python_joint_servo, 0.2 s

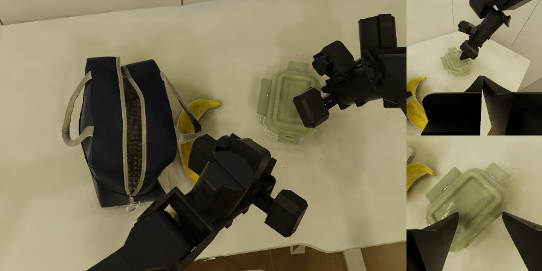R joints -5 121 92 -40 -24 -26, 486 -278 69, 36 38 -85, 47 -86 -19, 67. L joints -56 107 78 -1 -3 -11, 313 -140 200, 53 -70 -49, -73 -66 15, 0. Camera 50 1 923, 41 -6 -91, -14 -99 0
right.servo_j([-0.082, 2.117, 1.611, -0.692, -0.421, -0.450])
right.gripper.move(0.067)
left.servo_j([-0.973, 1.859, 1.362, -0.016, -0.048, -0.198])
left.gripper.move(0.000)

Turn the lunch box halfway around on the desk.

right.servo_j([-0.087, 2.099, 1.639, -0.755, -0.410, -0.420])
right.gripper.move(0.066)
